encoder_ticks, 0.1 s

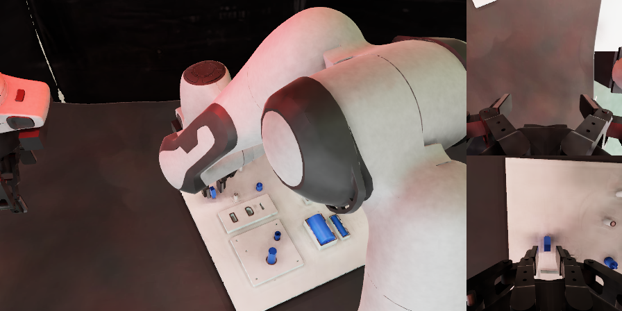R joints 13 20 11 -134 -8 151 -39, 462 -31 48, -2 -1 -100, 43 -90 0, 24. L joints 1 -40 1 -155 -1 113 44, 324 256 289, -3 -3 -100, -100 -5 3, 85. Camera -128 -50 961, 59 -2 -81, -4 -100 0
2195,2273,2178,527,1955,3769,1602,24,2055,1594,2061,288,2040,3333,2548,85

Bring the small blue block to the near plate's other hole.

2198,2288,2172,532,1947,3792,1613,24,2055,1594,2061,288,2040,3333,2548,85
